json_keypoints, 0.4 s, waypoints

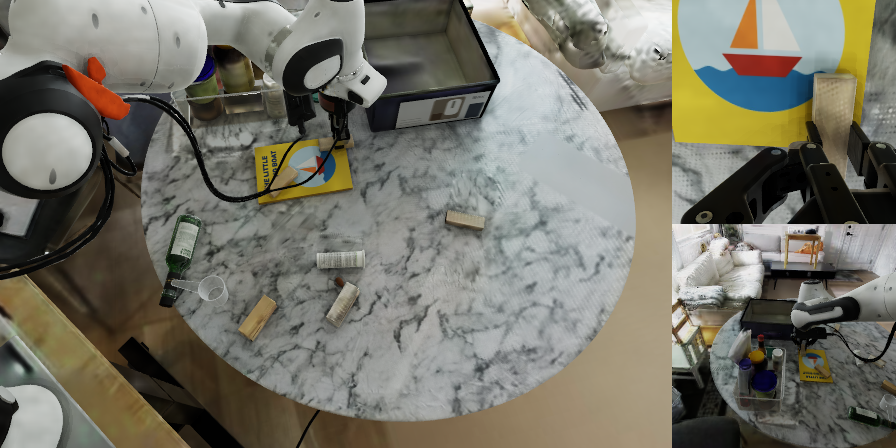R 758 -18 26, -2 -1 -100, 64 77 -2, 25. Camera 300 -388 774, 35 29 -89, 64 -77 1
{"arm": {"points": [759.9, -16.7, 145.8, 743.9, -35.3, 26.3, 772.3, -1.1, 25.4]}}

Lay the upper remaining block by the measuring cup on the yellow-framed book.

{"arm": {"points": [762.4, -18.8, 142.9, 742.7, -41.3, 22.9, 780.9, 4.3, 22.8]}}
